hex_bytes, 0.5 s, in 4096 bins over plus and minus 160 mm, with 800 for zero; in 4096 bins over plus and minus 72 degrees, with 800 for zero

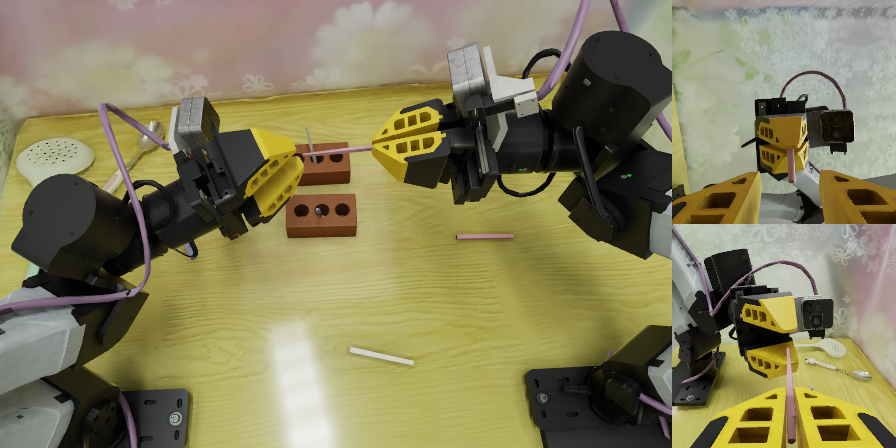R 51 359 251, -100 3 -3, -3 -3 100, 4. L -40 377 248, 89 -19 42, -17 -98 -7, 30. Camera 634, 2 90 43, 100 -2 0

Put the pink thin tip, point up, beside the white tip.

800800800800800800FFF76881495D81078F7D9AD5
